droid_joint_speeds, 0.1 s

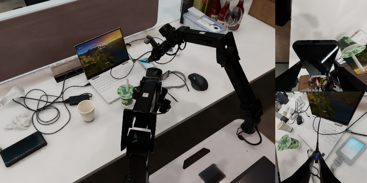R joints 9 133 117 -40 -39 -11, 545 -115 116, 32 67 -67, 60 -69 -41, 10. L joints -44 91 71 -42 -3 -161, 291 47 126, 34 -28 -90, 85 50 17, 80. Camera -248 477 929, 57 -38 -73, -55 -83 0

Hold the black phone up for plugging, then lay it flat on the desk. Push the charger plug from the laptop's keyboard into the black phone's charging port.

[-0.04, -0.19, -0.42, 0.36, -0.44, 0.55, 1.00, -0.01, -0.23, -0.30, 0.50, 0.08, 0.62, 0.55]
